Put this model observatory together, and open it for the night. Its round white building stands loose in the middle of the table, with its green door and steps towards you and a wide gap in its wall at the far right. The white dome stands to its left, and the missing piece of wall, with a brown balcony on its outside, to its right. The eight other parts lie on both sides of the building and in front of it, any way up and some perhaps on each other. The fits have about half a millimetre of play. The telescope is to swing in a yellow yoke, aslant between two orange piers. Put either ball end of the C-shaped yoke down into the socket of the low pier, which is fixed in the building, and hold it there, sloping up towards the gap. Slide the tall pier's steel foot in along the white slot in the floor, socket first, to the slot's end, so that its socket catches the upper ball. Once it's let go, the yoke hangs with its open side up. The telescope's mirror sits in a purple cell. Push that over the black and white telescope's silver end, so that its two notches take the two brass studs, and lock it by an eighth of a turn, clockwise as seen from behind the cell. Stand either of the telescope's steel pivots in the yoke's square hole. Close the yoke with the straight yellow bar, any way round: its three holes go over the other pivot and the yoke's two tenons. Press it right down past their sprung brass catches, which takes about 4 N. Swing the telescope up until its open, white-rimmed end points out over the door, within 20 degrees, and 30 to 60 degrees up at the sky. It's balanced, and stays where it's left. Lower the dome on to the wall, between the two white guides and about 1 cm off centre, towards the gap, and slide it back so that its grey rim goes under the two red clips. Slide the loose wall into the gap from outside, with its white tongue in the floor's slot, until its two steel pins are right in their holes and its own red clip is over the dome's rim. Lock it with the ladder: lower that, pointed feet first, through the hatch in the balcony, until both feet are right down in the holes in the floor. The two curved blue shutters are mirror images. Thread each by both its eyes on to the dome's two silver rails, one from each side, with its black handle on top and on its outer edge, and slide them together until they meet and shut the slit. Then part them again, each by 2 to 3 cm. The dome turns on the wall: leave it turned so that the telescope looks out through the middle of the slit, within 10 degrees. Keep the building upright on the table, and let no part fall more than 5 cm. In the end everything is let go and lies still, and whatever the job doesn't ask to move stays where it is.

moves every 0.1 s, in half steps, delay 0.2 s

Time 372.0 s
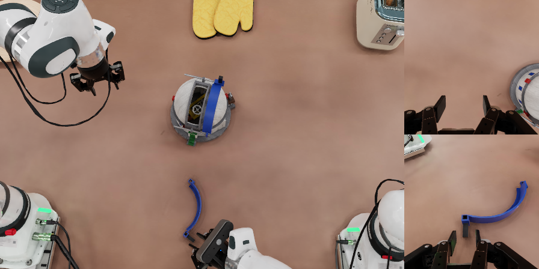C568 R494767274441573535558509581036e603656206 L429720375499600502595500531065e359601292

R484518509505502503464
R490514515506502501465
R496510516506502501480
R499506513504502500491e502524492
R504506509503502499491
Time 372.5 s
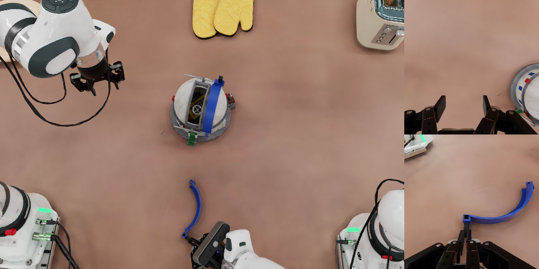C568 R491769273440572535558508581009e603659205 L429720375499600502595500531065e359601292

R506506506500502500491
R510506503
R511504501
R511504501
R511504501
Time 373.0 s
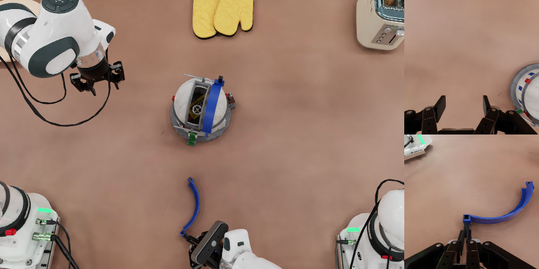C568 R490769275440571537559507581009e603662204 L429720375499600502595500531065e359601292

R511504501
R511504501
R511500501
R511494501
R511476501
R511456501
R511432501
R511410501
R516408495
R521416491492500498491
R526438489491500495491
R527456492491500495491
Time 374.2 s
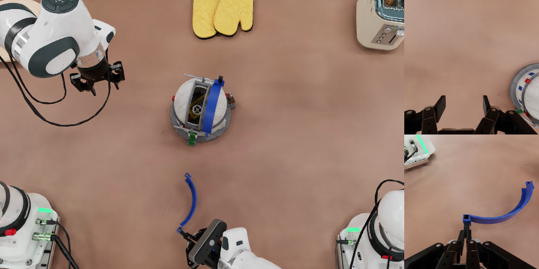C568 R488761276439569539558505581009e603659205 L429720375499600502595500531065e359601292

R527470497494500494491
R523476499
R521476503
R520476502
R516478495
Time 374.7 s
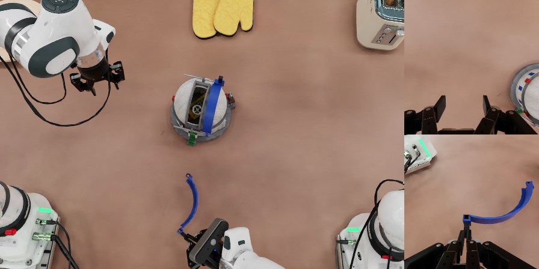C568 R489757275439570538559507581009e604652207 L429720375499600502595500531065e359601292

R511482488494498499491
R506486481491500500491
R502492480493500501491
R498496483
R496500491
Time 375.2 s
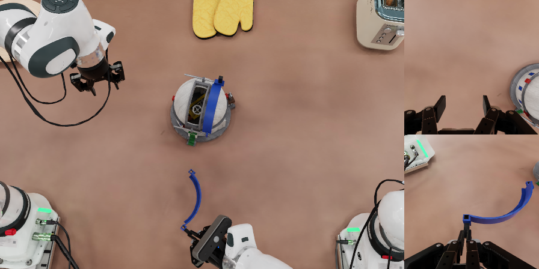C568 R492755276440570538559506581009e604648209 L429720375499600502595500531065e359601292

R496502498
R496504503
R497504505
R497504505
R497504505
R497504505
R497504505
R497504505
R497504505
R497504505
R495502504
R496502503
